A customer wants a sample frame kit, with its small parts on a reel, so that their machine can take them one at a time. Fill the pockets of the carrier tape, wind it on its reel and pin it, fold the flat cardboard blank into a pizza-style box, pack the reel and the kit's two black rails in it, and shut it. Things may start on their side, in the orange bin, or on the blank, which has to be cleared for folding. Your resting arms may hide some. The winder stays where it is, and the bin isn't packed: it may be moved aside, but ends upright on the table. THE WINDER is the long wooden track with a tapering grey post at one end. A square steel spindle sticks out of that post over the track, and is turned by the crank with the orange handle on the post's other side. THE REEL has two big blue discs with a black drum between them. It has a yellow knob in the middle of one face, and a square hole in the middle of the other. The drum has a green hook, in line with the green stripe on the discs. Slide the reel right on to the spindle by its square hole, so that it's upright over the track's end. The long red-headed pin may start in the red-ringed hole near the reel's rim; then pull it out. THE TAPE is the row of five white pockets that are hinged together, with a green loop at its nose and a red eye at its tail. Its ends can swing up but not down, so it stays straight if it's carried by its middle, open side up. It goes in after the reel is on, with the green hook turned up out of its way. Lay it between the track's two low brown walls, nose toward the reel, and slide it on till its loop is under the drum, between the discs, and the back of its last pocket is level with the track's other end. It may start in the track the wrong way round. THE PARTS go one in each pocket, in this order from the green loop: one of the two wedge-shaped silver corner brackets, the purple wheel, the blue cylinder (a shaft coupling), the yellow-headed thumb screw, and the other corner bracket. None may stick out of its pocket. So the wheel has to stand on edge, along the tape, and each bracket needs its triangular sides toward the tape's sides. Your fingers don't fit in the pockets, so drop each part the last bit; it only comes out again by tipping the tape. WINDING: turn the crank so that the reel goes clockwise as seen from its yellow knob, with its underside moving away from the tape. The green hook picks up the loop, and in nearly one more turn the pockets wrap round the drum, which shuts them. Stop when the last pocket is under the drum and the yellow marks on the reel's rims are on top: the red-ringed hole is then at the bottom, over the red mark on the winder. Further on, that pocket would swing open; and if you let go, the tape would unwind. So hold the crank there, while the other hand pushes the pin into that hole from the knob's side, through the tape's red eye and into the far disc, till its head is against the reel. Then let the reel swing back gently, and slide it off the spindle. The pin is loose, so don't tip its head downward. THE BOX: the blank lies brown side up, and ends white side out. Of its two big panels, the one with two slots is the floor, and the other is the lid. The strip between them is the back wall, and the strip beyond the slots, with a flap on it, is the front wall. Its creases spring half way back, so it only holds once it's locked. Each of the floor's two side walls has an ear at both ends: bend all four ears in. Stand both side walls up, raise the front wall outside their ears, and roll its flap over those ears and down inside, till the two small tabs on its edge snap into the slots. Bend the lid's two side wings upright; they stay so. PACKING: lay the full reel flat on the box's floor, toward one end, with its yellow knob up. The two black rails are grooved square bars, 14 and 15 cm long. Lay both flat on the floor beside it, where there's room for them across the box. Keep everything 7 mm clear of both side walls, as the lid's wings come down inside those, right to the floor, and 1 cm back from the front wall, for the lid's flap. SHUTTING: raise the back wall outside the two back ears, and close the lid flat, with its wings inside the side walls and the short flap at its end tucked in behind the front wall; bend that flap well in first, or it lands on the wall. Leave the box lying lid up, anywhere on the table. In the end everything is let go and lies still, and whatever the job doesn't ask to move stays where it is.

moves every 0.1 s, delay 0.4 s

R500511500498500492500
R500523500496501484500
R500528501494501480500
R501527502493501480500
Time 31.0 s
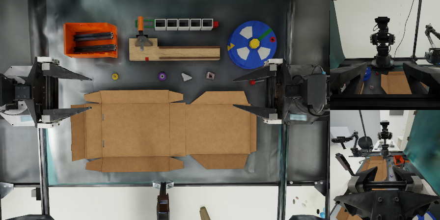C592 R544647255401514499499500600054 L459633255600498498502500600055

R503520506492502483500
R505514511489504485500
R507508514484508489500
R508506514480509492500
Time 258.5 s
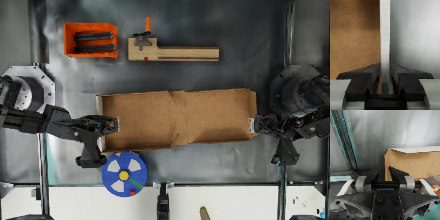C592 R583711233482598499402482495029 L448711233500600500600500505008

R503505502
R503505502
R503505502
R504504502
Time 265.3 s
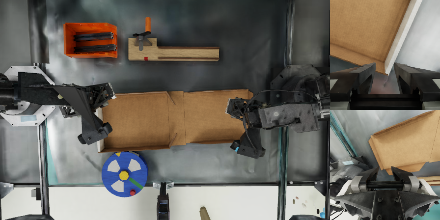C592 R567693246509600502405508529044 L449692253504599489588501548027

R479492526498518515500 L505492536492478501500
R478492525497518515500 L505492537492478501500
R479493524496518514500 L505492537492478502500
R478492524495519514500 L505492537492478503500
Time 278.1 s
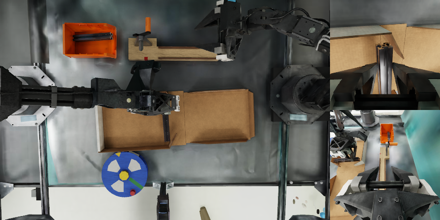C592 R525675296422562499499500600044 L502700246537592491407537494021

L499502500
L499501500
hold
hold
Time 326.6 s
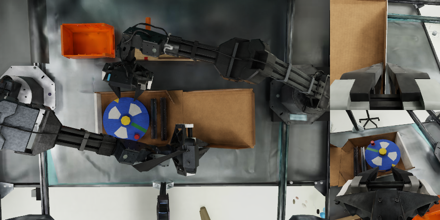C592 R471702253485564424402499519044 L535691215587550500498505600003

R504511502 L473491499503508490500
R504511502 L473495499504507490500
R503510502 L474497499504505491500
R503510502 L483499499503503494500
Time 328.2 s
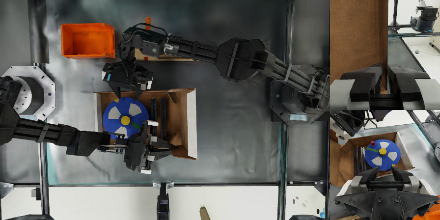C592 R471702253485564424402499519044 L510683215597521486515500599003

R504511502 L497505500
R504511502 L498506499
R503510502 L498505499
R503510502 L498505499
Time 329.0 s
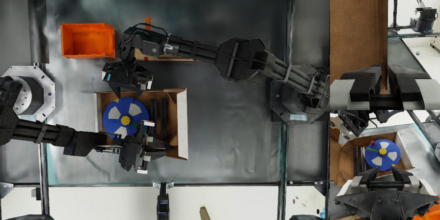C592 R471702253485564424402499519044 L508683215597519486515499599003

R504511502 L499503500
R503510502 L499503500
R503510502 L500502500
R504511502
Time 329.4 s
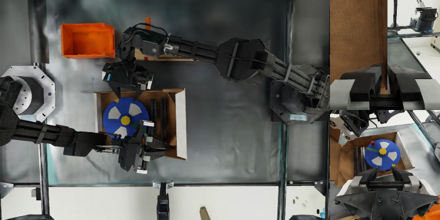C592 R471702253485564424402499519044 L507683215597519486514498599003

R504511502
R503510502
R503510502
R504511502
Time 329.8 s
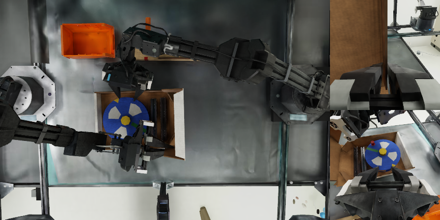C592 R471702253485564424402499519044 L507684215597520486515498599003

R504511502
R502493507
R502476511
R501462516
R499452518
R511459523503503499500
R522471526505505498500
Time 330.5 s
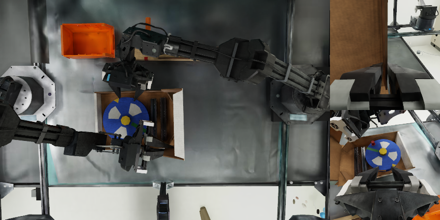C592 R472700254487565425402502518044 L507684215597520486515497599003

R529473528507506497500
R531474528508506497500
R533479528508505497500
R535483527509505497500
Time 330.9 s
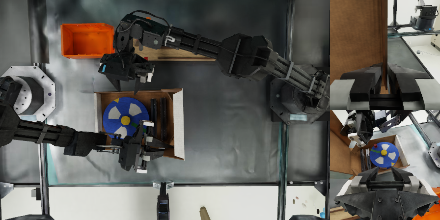C592 R475691260489567427402506521044 L507684215597520486515497599003

R526486519506504498500
R527487517507504498500
R532489517508505497500
R537489519510506497500
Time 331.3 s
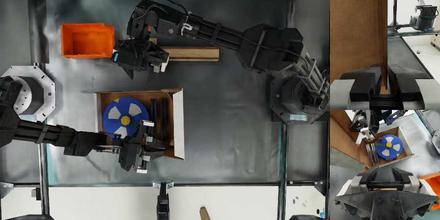C592 R486686270489574434404510527044 L507684215597520486515497599003

R528490515507504499500
R530494512508504499500
R536498509509505498500
R541498510511505498500
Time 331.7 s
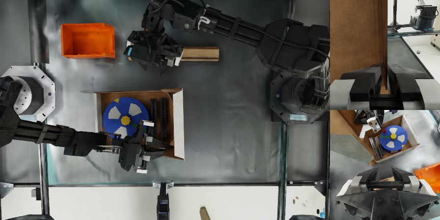C592 R497684275489580442406512533044 L507684215597520486515497599003

R530497507508504499500
R531500506508504499500
R536503505510505499500
R542504505511506499500
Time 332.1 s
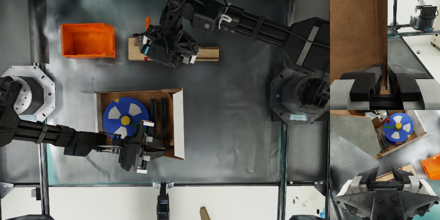C592 R508684278489586451409511539044 L507684215597520486515497599003

R532503505508505499500
R532505503509504499500
R536508500511504500500
R541508499513504501500
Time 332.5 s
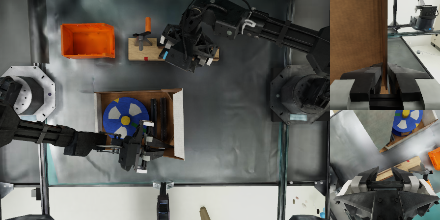C592 R518685280488591460410508543044 L507684215597520486515497599003

R529506498509502501500
R524508487511499504500
R523511478514496508500
R519511469515493512500
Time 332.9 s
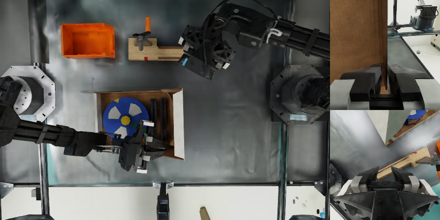C592 R530686281487595472413502549044 L507684215597520486515497599003

R513512466515491514500
R508512465514491515500
R506512465514490515500
R505512465514490515500
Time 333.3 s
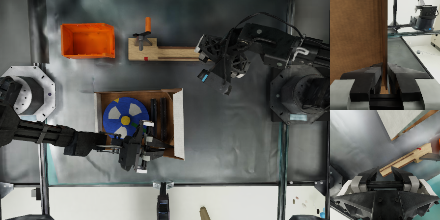C592 R539688275478597488412485546044 L507684215597520486515497599003

R505512465514489515500
R503513464514488515500
R501513466514487514500
R501510475510489509500
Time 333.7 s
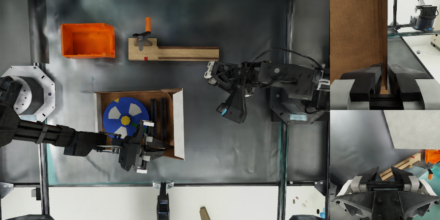C592 R541690263459591502414461532044 L507684215597520486515497599003

R496511475510488508500
R492514475509489508500
R494514477508489506500
R490515478506488503500
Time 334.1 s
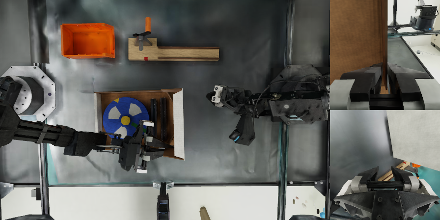C592 R540692251443582509420442517044 L507684215597520486515497599003

R485516481504490502500
R481516483502491500500
R480513483501491499500
R482511487500493499500
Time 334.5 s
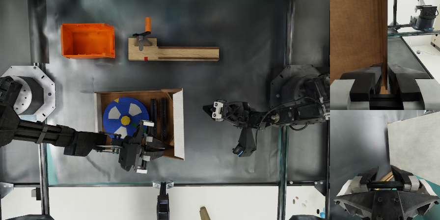C592 R537694244434575509426434507044 L507684215597520486515497599003

R490509493500497499500
R491509496500498499500
R491508496
R492509497500498498500
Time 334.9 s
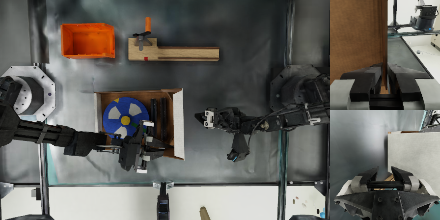C592 R531697239433574504426433501044 L507684215597520486515497599003

R493508498
R493508498499499498500
R493508497
R493509497499499498500
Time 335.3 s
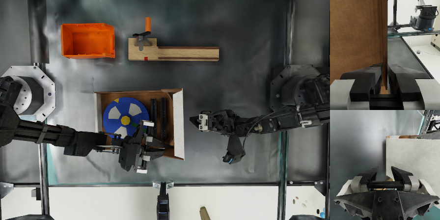C592 R527699236432574501426432498044 L507684215597520486515497599003

R495507499
R498506501
R500506502
R500506501
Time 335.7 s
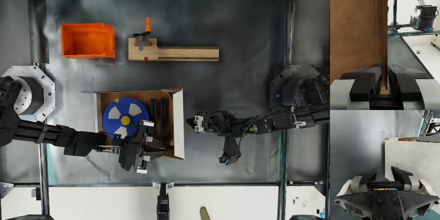C592 R525699235433574499426433498044 L507684215597520486515497599003

R501506501
R501506501
R500505501
R500503501
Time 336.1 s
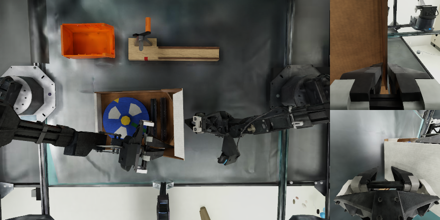C592 R524700235433574498426433498044 L507684215597520486515497599003

hold
hold
hold
hold
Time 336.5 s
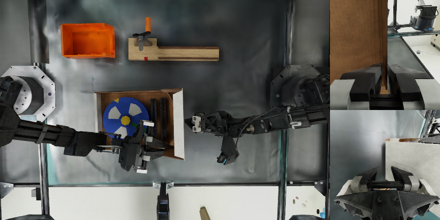C592 R524701235434575499425434498044 L507684215597520486515497599003

R496500500 L500500500499500500490
R491500500
R492500500
R496500500
L500499500500500500529
L500500500500500500529
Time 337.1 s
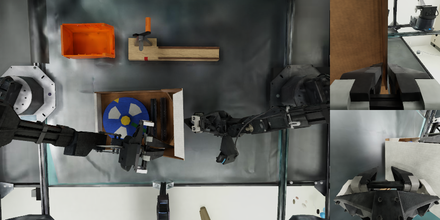C592 R522701235434575499425434498044 L507684215597520486515498599003

L500500500500500500520
hold
hold
hold
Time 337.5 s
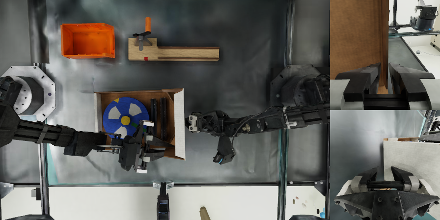C592 R521701235434575499425434499044 L507684215597520486515498599018

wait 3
L485497502
L471494504
L470489503
L466488502500501501517
L462492504500500503516
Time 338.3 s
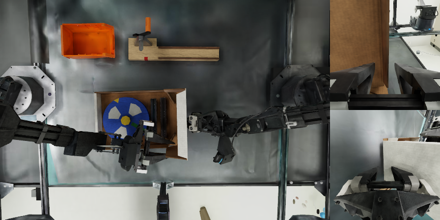C592 R521701235434575499425434499044 L507685215597521486515498599029

L464494505500499504509
L463498506500498507500
L460501508500498511500
L458503509500498513500
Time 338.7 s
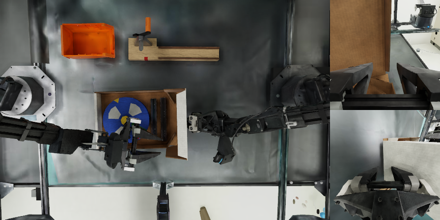C592 R521701235434575499425434499044 L496683217597522487514498599039

L457505509500497513500
L457506509500497513500
L457508509500497514500
L457508510499496515500
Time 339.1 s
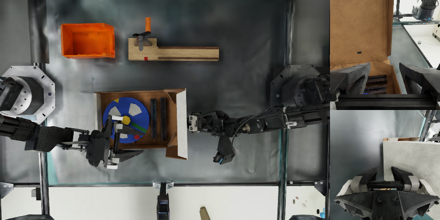C592 R521701235434575499425434499044 L483682220594532490511499599044

L457508510499496515500
L457509509498496515500
L457510509498496515500
L457510509498496515500
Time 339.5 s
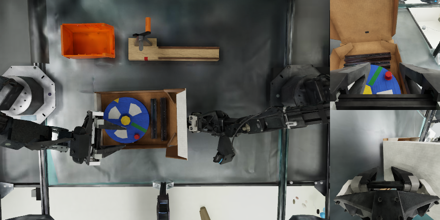C592 R521701235434575499425434499044 L469683224589546494507499600044

L457510510499496515500
L458516509499496515500
L459521509500497514500
L468520507501498512500
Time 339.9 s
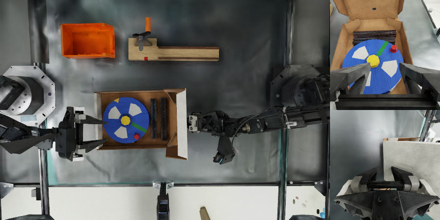C592 R521701235434575499425434499044 L454685229580560498503500600044

L483526504501500507500
L495533501501501504500
L499527500502501502500
L501526501503502502500
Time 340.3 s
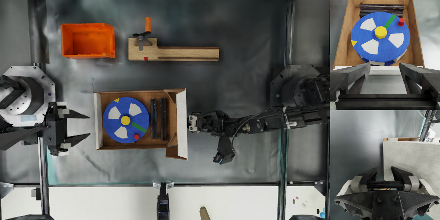C592 R521701235434575499425434499044 L439690233568573501497502600044

L502526501502502501500
L502527501502502502500
L500519501503503501500
L501516501503503501500
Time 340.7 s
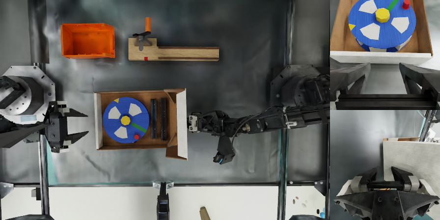C592 R521701235434575499425434498044 L438697233566575501496502600044

L502515501503502501500
L502515502503502502500
L502513503502501502500
L501511502
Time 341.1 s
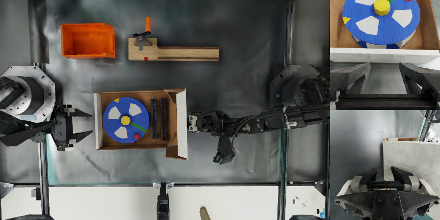C592 R521701235434575499425434498044 L439704232567575500496503600044

L503509503
L504507502
L506506502
L505504501
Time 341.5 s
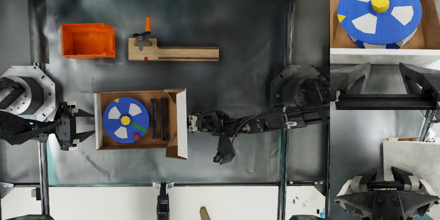C592 R521701235434575499425434498044 L441707232567575500497502600044

L503502500
L502502499
L501502498
L501501499
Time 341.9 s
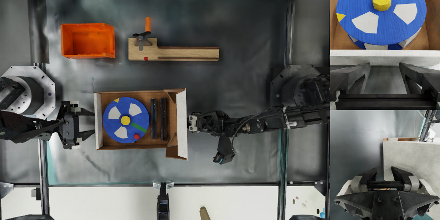C592 R521701235434575499425434498044 L442709233566575501497501600044

L501502499
hold
hold
hold
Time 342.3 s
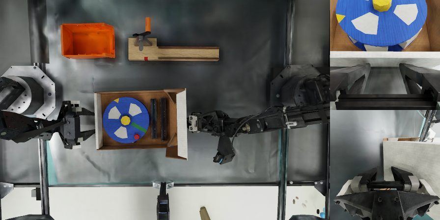C592 R521701235434575499425434498044 L443709233566575501497501600044

hold
hold
R495500500
R490500499501501498500
